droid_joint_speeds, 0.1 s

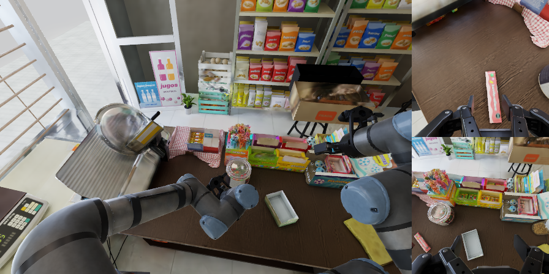R joints -71 -52 -112 -77 83 16, 371 -393 425, 49 3 -87, 0 -100 -3, 88. L joints -135 -99 -119 -53 118 -90, 330 -3 113, 33 33 -88, 70 -71 0, 51. Camera -68 0 957, 69 4 -72, 3 -100 -2

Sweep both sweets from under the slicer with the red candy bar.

[0.00, 0.00, 0.00, 0.00, 0.00, 0.00, 0.00, -0.02, -0.06, 0.04, 0.00, -0.02, -0.08, 0.41]
